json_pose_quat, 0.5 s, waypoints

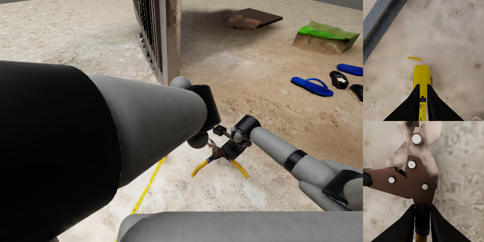R 497 -142 82, 13 13 -98, 65 -76 -1, 18. L 544 143 110, 39 -14 -91, -34 -94 0, 9. Base. Camera 66 59 747, 69 0 -72, 0 -100 0
{"right": {"position": [0.497, -0.142, 0.082], "rotation": [0.038, -0.934, -0.346, -0.086], "gripper": 0.018}, "left": {"position": [0.544, 0.143, 0.110], "rotation": [0.035, 0.963, -0.169, 0.207], "gripper": 0.009}, "base": [0.000, 0.000, 0.000]}

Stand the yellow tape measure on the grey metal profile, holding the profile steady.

{"right": {"position": [0.498, -0.141, 0.083], "rotation": [0.039, -0.933, -0.347, -0.087], "gripper": 0.000}, "left": {"position": [0.541, 0.137, 0.099], "rotation": [0.042, 0.962, -0.172, 0.207], "gripper": 0.051}}
